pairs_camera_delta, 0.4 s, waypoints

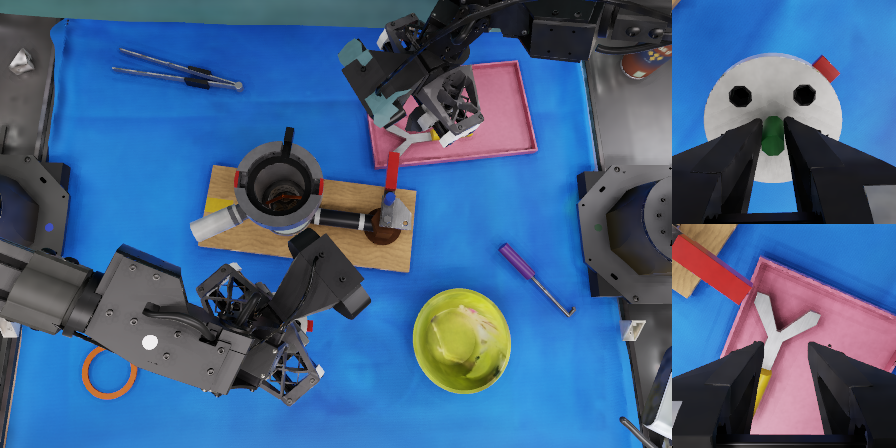R 91 -144 592, -21 26 94, -51 -85 12, 24. L -72 118 540, 6 10 99, 65 76 -12, 11. Camera 668, 3 -21 -98

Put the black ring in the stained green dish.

R: position x=-31 y=+5 z=-25 rotation rx=+1.8 ry=-1.4 rz=-9.6 grip=+1 | L: position x=-8 y=+20 z=+58 rotation rx=+0.8 ry=-1.3 rz=+0.4 grip=-11
